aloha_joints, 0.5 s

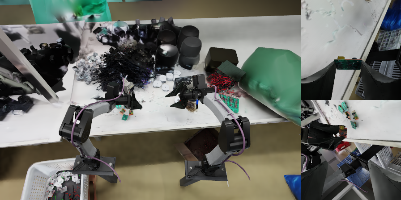R joints 13 93 70 -32 -40 59, 334 -96 193, 27 73 -63, -41 -50 -76, 68. L joints -14 96 48 10 49 -15, 332 87 116, 32 -86 -40, -57 -51 64, 40. Camera -173 14 1003, 53 0 -85, 4 -100 2
[-0.250, 1.673, 0.843, 0.173, 0.854, -0.253, 0.46, 0.228, 1.629, 1.226, -0.562, -0.706, 1.023, 0.78]

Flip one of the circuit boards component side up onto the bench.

[-0.260, 1.787, 0.715, 0.822, 1.030, -0.578, 0.34, 0.328, 1.809, 1.108, -0.144, -0.896, 1.410, 0.77]
